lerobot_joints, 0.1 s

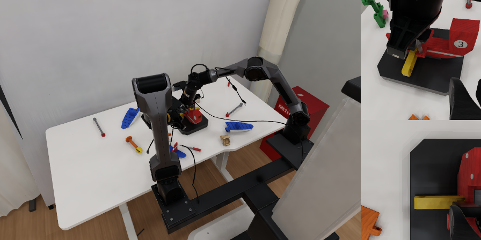R joints 47 133 -103 -21 49 56, 391 33 105, 34 2 -94, 7 -100 1, 19. L joints -10 96 -25 68 -44 -12, 281 118 159, 41 -71 -57, -91 -37 -19, 20. Camera -392 449 840, 66 -33 -68, -45 -89 0
{"right_j1.pos": 46.6, "right_j2.pos": 133.3, "right_j3.pos": -102.6, "right_j4.pos": -21.1, "right_j5.pos": 49.4, "right_j6.pos": 55.6, "right_grip.pos": 19, "left_j1.pos": -9.6, "left_j2.pos": 96.3, "left_j3.pos": -25.5, "left_j4.pos": 68.2, "left_j5.pos": -43.7, "left_j6.pos": -12.0, "left_grip.pos": 20}

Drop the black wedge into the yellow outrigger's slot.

{"right_j1.pos": 46.6, "right_j2.pos": 133.3, "right_j3.pos": -102.6, "right_j4.pos": -21.1, "right_j5.pos": 49.4, "right_j6.pos": 55.7, "right_grip.pos": 8, "left_j1.pos": -9.6, "left_j2.pos": 96.3, "left_j3.pos": -25.5, "left_j4.pos": 68.2, "left_j5.pos": -43.7, "left_j6.pos": -12.0, "left_grip.pos": 20}
